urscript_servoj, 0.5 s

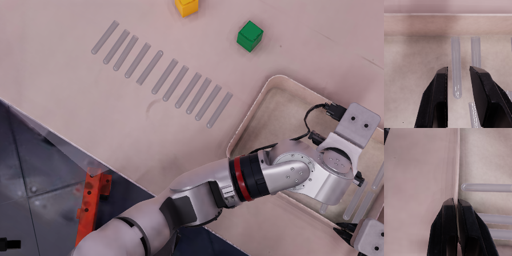R joints -25 -64 24 -2 25 0 70, 246 -128 43, 5 76 -65, 99 4 13, 4. L joints -66 -6 -28 32 -82 44 72, 367 -72 41, 57 -10 -82, -5 -100 8, 22. Camera 70 41 922, 22 13 -97, 49 -87 0
servoj([-0.4328, -1.1222, 0.4274, -0.0384, 0.4359, 0.0012, 1.2203]) # right
rq_move(244) # right
servoj([-1.1541, -0.0961, -0.4860, 0.5597, -1.4356, 0.7722, 1.2488]) # left
rq_move(189) # left

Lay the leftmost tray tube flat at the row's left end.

rq_move(255) # right
servoj([-1.1021, -0.1064, -0.5486, 0.6263, -1.3604, 0.7008, 1.1341]) # left
rq_move(188) # left
